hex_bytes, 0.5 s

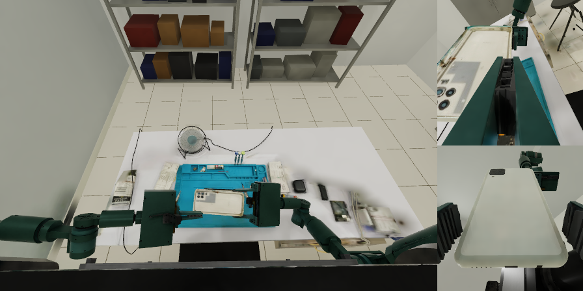R 61 622 178, -93 -36 -10, -8 44 -89, 78. L -69 593 133, 93 36 12, -5 45 -89, 1. Base. Camera 847, 0 83 56, 100 1 0

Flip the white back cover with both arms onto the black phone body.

7F07BD80B6707DB3E01A576E86B8399AF7EDC17FFF800800800
